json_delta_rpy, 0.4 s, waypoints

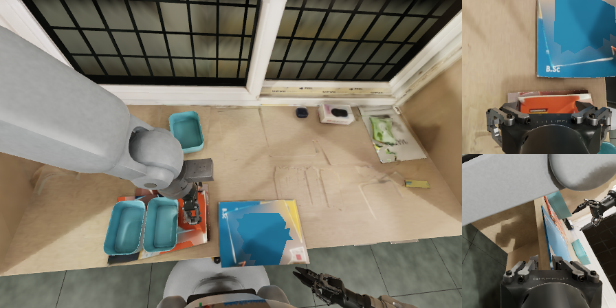R 75 -236 2, 52 83 -23, 50 -8 86, 24. L 286 48 78, -3 -22 -97, -100 1 3, 102. Camera 147 13 654, 46 -10 -88, -8 -99 8

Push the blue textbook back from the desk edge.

{"right": {"position": {"x": -14.0, "y": 61.7, "z": 9.7}, "rotation": {"roll": 2.3, "pitch": 35.9, "yaw": -7.9}, "grip": 0.25}, "left": {"position": {"x": 8.2, "y": 20.6, "z": 43.3}, "rotation": {"roll": -7.5, "pitch": -1.4, "yaw": 0.4}}}
